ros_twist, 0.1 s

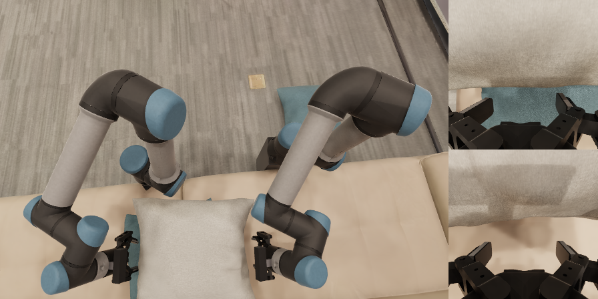R -407 -85 611, 13 38 -92, 99 -12 9, 85. L -349 332 613, 3 -41 -91, -99 12 -9, 85. Camera -294 10 1534, 30 -5 -95, -15 -99 0

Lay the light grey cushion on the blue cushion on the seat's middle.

right_twist: {linear: {x: 0.009, y: 0.037, z: 0.017}, angular: {x: -0.10, y: 0.06, z: 0.14}}
right_gripper: {position: 0.085}
left_twist: {linear: {x: -0.039, y: 0.038, z: -0.026}, angular: {x: -0.09, y: 0.05, z: 0.10}}
left_gripper: {position: 0.085}
